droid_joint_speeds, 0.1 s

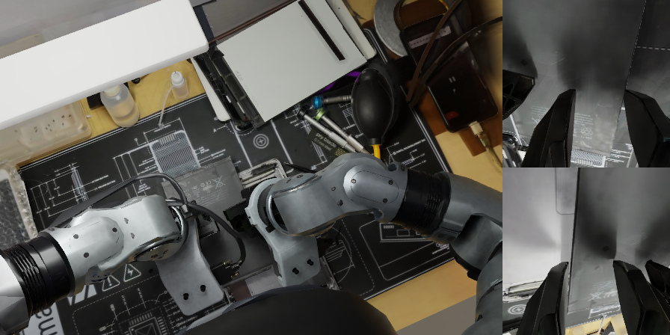R joints -45 -34 41 -13 -61 -42 71, 234 -31 36, 24 28 -93, -12 96 26, 30. L joints -99 48 -110 -12 15 -6 -45, 236 39 36, 7 -18 -98, -5 98 -18, 32. Camera 108 9 700, 26 -10 -96, -36 -93 0

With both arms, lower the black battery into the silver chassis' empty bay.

[0.28, -0.27, -0.13, -0.26, -0.05, -0.05, -0.16, 0.65, 0.06, -0.26, 0.05, -0.15, -0.03, 0.43, -0.13, 0.63]
